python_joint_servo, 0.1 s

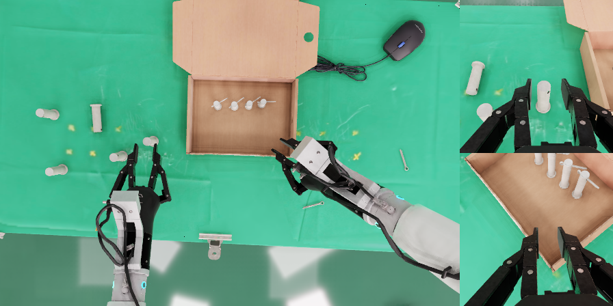R joints 71 -49 -74 72 -86 -26 45, 436 -98 83, 35 53 -78, 79 -61 -6, 24. L joints -26 67 61 -77 74 -52 -24, 428 189 85, 88 2 -47, 2 -100 -1, 36. Camera 455 -1 871, -4 1 -100, 1 -100 -1
right.servo_j([1.232, -0.854, -1.290, 1.249, -1.501, -0.460, 0.790])
right.gripper.move(0.024)
left.servo_j([-0.459, 1.167, 1.068, -1.345, 1.292, -0.900, -0.412])
left.gripper.move(0.036)

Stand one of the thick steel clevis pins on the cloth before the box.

right.servo_j([1.473, -0.842, -1.389, 1.276, -1.540, -0.817, 0.680])
right.gripper.move(0.012)
left.servo_j([-0.462, 1.166, 1.074, -1.346, 1.289, -0.903, -0.413])
left.gripper.move(0.037)
